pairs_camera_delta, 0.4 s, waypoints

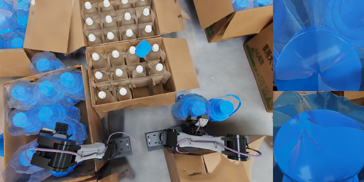R 385 145 1004, 15 -83 54, 98 17 -1, 89. L -474 260 950, -48 10 87, 20 -96 21, 89. Camera 1397, 0 -22 -97

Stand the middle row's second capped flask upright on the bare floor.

R: position x=+0 y=+0 z=+0 rotation rx=+0.0 ry=-0.1 rz=+0.0 grip=+1 | L: rotation rx=+0.0 ry=+0.0 rz=+0.1 grip=-40
